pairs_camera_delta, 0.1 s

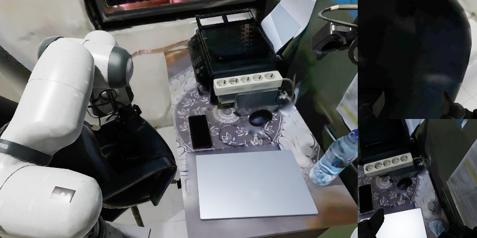R 333 -125 474, 15 19 97, 98 9 -17, 89. L -239 45 1212, 16 69 70, 60 -63 49, 89. Camera 712, -9 -66 -75

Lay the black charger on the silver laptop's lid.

L: position x=-7 y=+21 z=-30 rotation rx=+0.1 ry=+0.9 rz=+0.3
